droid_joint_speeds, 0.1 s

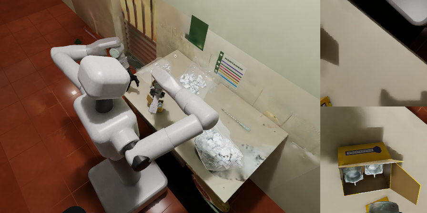R joints 106 12 -102 -100 -16 -37 50, 327 99 143, 7 31 -95, -65 73 19, 25. L joints -107 99 110 -123 -7 -25 -74, 277 292 101, 7 -37 -92, -64 69 -33, 60. Camera -102 -506 1127, 34 45 -83, 80 -60 1

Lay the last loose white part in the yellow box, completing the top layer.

[-0.10, -0.07, -0.04, 0.05, -0.12, 0.05, -0.04, 0.78, 0.00, 0.00, -0.01, 0.00, -0.01, 0.00, 0.01, 0.14]
